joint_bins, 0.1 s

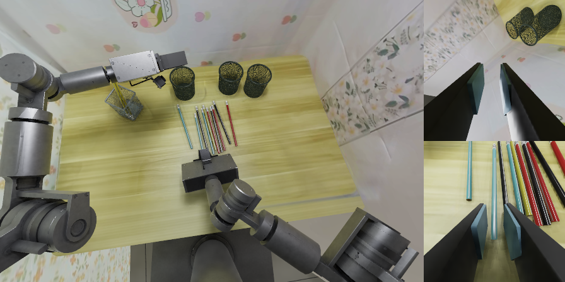R joints 129 -112 -144 -51 -12 62 51, 399 31 19, 66 13 -74, 21 -98 1, 19. L joints -126 -108 82 -67 -58 69 -157, 582 88 262, 39 -91 -14, 53 35 -78, 19. Camera 251 28 640, 30 -4 -95, -2 -100 3

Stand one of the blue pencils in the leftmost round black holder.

128 128 128 128 128 128 128 45 128 128 128 128 128 128 128 59
